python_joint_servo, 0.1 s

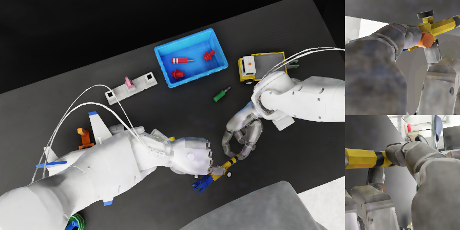R joints 85 -45 -35 81 -57 37 18, 259 -134 73, -87 39 -30, -44 -35 83, 11, tips -38 -90 191, -36 -107 192, -19 -80 96, 0 -82 92, 20 -87 81. L joints 98 -21 -46 89 -121 -46 28, 254 -47 113, -22 -38 -90, -16 -89 42, 9, tips -38 92 190, -38 109 193, -17 78 100, 1 80 93, 21 83 84. Camera 256 60 998, 19 -7 -98, -35 -94 0
right.servo_j([1.488, -0.793, -0.610, 1.409, -1.003, 0.644, 0.318])
right.gripper.move(0.011)
right.move_thumb(-0.038, -0.090, 0.191)
right.move_index(-0.036, -0.107, 0.192)
right.move_middle(-0.019, -0.080, 0.096)
right.move_ring(0.000, -0.082, 0.092)
right.move_little(0.020, -0.087, 0.081)
left.servo_j([1.704, -0.362, -0.810, 1.549, -2.109, -0.797, 0.485])
left.gripper.move(0.009)
left.move_thumb(-0.038, 0.092, 0.190)
left.move_index(-0.038, 0.109, 0.193)
left.move_middle(-0.017, 0.078, 0.100)
left.move_ring(0.001, 0.080, 0.093)
left.move_little(0.021, 0.083, 0.084)

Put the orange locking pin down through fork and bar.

right.gripper.move(0.000)
right.move_thumb(-0.038, -0.089, 0.191)
right.move_little(0.020, -0.088, 0.081)
left.servo_j([1.704, -0.358, -0.817, 1.554, -2.118, -0.800, 0.470])
left.gripper.move(0.000)
left.move_thumb(-0.038, 0.091, 0.190)
